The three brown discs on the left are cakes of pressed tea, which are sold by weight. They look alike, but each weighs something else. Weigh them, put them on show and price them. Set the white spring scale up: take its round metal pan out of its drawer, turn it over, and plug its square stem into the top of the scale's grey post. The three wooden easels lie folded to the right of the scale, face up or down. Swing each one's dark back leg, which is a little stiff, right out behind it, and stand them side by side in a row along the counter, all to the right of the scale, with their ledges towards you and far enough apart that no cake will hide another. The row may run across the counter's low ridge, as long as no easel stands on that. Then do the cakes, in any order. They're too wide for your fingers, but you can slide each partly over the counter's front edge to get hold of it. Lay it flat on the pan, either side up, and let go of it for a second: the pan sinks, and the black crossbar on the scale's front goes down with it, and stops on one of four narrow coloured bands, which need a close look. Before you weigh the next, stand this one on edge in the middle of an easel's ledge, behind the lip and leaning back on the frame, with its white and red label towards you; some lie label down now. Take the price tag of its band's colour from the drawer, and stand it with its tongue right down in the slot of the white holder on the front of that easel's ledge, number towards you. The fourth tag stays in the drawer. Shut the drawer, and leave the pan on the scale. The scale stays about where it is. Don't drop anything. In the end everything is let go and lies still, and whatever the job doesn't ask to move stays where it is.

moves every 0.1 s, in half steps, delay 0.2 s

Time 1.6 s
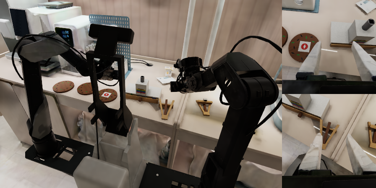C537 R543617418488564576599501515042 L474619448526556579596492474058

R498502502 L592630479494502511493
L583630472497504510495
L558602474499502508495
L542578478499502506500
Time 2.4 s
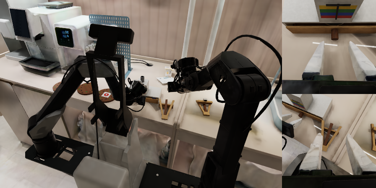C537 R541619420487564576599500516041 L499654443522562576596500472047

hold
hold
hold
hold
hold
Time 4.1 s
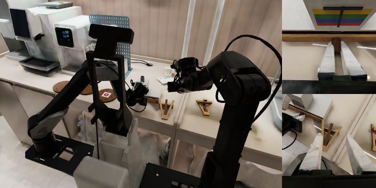C537 R541619420487564576599500517041 L502661451521562576596501473016

L494500475
L485500449
L477500422
L475500409
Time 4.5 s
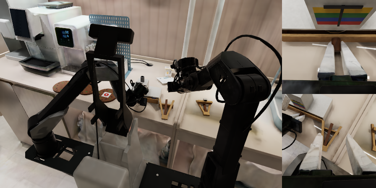C537 R541619420487564576599500517041 L501661449521561576596500473016

L476500414
L479500424
L486500456
L495500481
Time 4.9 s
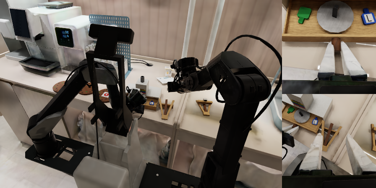C537 R541619420487564576599500517041 L497661434521561576596500473016

L498500498500502500525
L498500500500500500525
L498500500500500500518
hold
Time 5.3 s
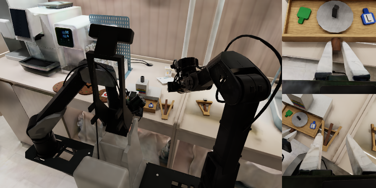C537 R541619420487564576599500517041 L496661430521561576596500473029

hold
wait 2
L496490487
L494480475
L492474469
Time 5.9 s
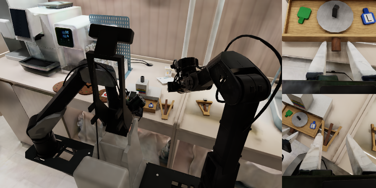C537 R541619420487564576599500517041 L496661430521561576596500473039

L494474469
L495486481
L499494492
hold
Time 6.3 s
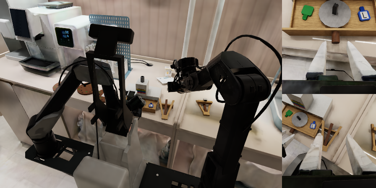C537 R541619420487564576599500517041 L494657425522561576596500473039

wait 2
R482516512500492500500 L503480507497496490500
R463532521498482500500 L506460515495492477500
R432566539496466499500 L512420532492484454512
R412586552496454497500 L513394546491476440512
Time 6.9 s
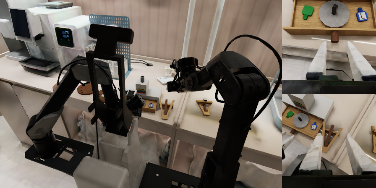C537 R539619422484563576598500520041 L495654425523561576596496474039

R400598560496448497500 L517370553491472426517
R398602560496448499500 L515364551489470420511
R400596562496450499500 L510360542489468411517
R402594561496452499500 L507358535489466406512
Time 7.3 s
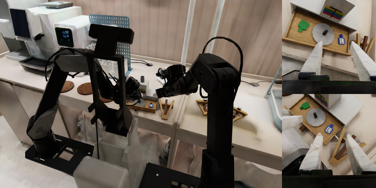C537 R522635431462565566586499551041 L497635432535555576589454492057

R424570548498464500495 L500368516488464401519
R446552535498474500495 L494380501486464401513
R475524517498488500500 L488398482487468407518
R490504511 L486412470489470411512
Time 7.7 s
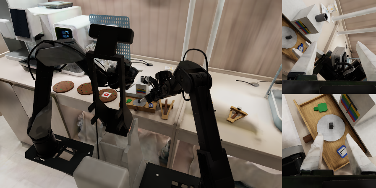C537 R505652441445566551567500574038 L498609437546535582539409517079

L488440470491478434511
L494458475496486455505
L498480488499494480500
L503494494499500494500
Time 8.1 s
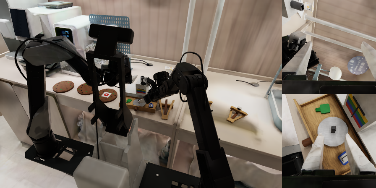C537 R503653442443566549565499576037 L495594433542517589482405526096

hold
hold
hold
hold
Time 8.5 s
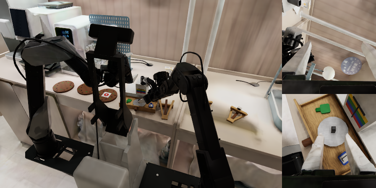C537 R503653442443566549565500576037 L495593432542515590476406526097

R491512509
R481522517
R474530523
R474536523
R484522514500500500463
R495508505500500500464
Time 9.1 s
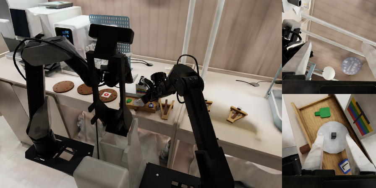C537 R499656445443566549564499577037 L495593432542515590476406527097

R502502502500500500478
R502498502500500500492
R502498502500500500492
R502498502500500500492
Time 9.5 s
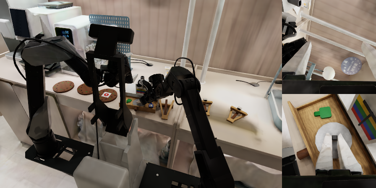C537 R498659446443567548564500577009 L495593432542515590476406527097

R500474498
R499448494
R499400480483512518492
R497364465467524536492
